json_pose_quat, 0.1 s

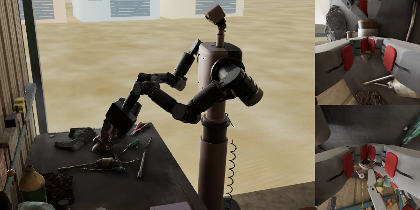R 579 -1 20, 41 48 -77, -76 65 0, 11. L 611 63 57, 43 -37 -82, -63 53 -57, 11. Base. Camera 470 1687 856, -8 -94 -34, -100 8 0
{"right": {"position": [0.579, -0.001, 0.020], "rotation": [0.308, -0.394, 0.854, 0.142], "gripper": 0.011}, "left": {"position": [0.611, 0.063, 0.057], "rotation": [0.123, -0.404, 0.865, -0.269], "gripper": 0.011}, "base": [0.000, 0.000, 0.000]}

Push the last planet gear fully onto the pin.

{"right": {"position": [0.581, 0.002, 0.020]}, "left": {"rotation": [0.123, -0.405, 0.865, -0.270]}}
